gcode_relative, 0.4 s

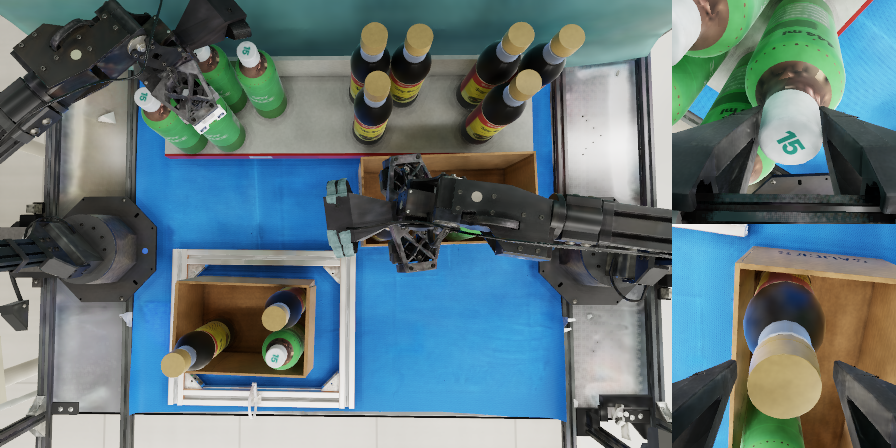R 49 -70 227, -2 18 -98, 99 13 0, 54. L 227 229 237, 0 0 -100, -76 -65 -1, 28. Camera 3 2 870, 6 2 -100, 0 -100 -2

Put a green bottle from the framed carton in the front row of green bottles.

T1 G91 G1 X0.1 Y-0.2 Z2.1 A0.3 B-0.1 C-0.3 S0.0
T2 G91 G1 X1.0 Y-0.1 Z-0.4 A-0.2 B-0.1 C0.1 S46.5
